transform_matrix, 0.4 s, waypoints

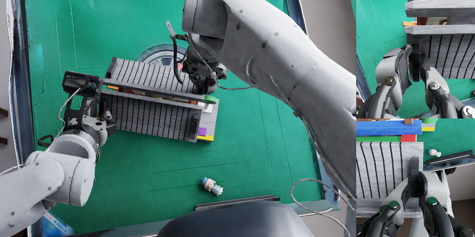R 430 -48 323, -20 6 -98, -29 -96 0, 10. L 400 176 319, 59 -18 -78, -30 -95 -1, 10. Camera 216 33 1147, 17 -2 -98, -13 -99 0
right matrix: 0.935 -0.293 -0.200 0.430 -0.286 -0.956 0.060 -0.048 -0.209 0.001 -0.978 0.323; gripper: 0.010
left matrix: 0.747 -0.297 0.594 0.400 -0.237 -0.955 -0.180 0.176 0.621 -0.006 -0.784 0.319; gripper: 0.010

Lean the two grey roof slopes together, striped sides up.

right matrix: 0.941 -0.286 -0.179 0.427 -0.280 -0.958 0.061 -0.047 -0.189 -0.008 -0.982 0.315; gripper: 0.000
left matrix: 0.765 -0.297 0.571 0.401 -0.236 -0.955 -0.180 0.175 0.599 0.003 -0.801 0.309; gripper: 0.000
